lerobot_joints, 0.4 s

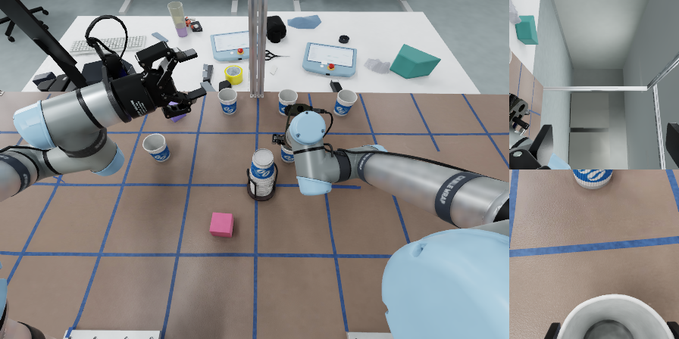R joints 102 -59 103 -164 -98 15, 686 -128 77, 49 -4 -87, -8 -100 0, 80. L joints -77 -110 -108 39 17 -91, 606 115 428, 51 -86 0, 0 0 100, 88. Camera 201 0 734, 49 0 -87, 1 -100 0
{"right_j1.pos": 102.1, "right_j2.pos": -58.6, "right_j3.pos": 102.6, "right_j4.pos": -164.4, "right_j5.pos": -98.3, "right_j6.pos": 14.6, "right_grip.pos": 91, "left_j1.pos": -77.0, "left_j2.pos": -109.5, "left_j3.pos": -108.4, "left_j4.pos": 39.4, "left_j5.pos": 17.1, "left_j6.pos": -91.1, "left_grip.pos": 100}

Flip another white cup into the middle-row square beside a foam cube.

{"right_j1.pos": 102.0, "right_j2.pos": -58.5, "right_j3.pos": 102.7, "right_j4.pos": -164.5, "right_j5.pos": -98.1, "right_j6.pos": 14.6, "right_grip.pos": 100, "left_j1.pos": -77.0, "left_j2.pos": -109.5, "left_j3.pos": -108.4, "left_j4.pos": 39.4, "left_j5.pos": 17.1, "left_j6.pos": -91.1, "left_grip.pos": 100}
